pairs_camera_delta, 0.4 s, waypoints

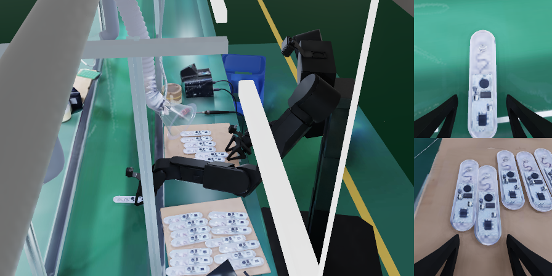R 92 67 2026, -78 55 31, -8 -57 82, 59. L -261 228 1829, -56 67 48, 4 -57 82, 61. Camera 1213, 0 -83 -56

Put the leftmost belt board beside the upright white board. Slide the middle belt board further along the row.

R: position x=-28 y=-2 z=+3 rotation rx=+0.3 ry=+0.4 rz=+0.3 grip=+1 | L: position x=+2 y=+4 z=+3 rotation rx=-0.2 ry=+0.3 rz=-0.4 grip=-40
